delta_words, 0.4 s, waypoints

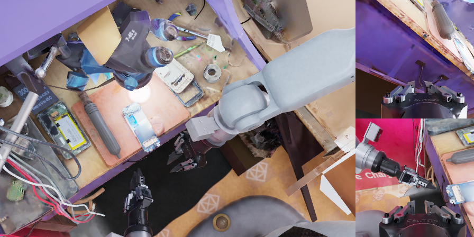R -17 1000 134, -51 81 -30, -37 11 92, 22. L -113 1104 130, -9 47 88, 61 -67 42, 19. Camera 1025, 0 97 25, 100 0 0

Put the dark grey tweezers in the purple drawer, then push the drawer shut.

R right 0 tipaway 0 open 1 L right 5 up 16 near 24 tipaway 0 open 1
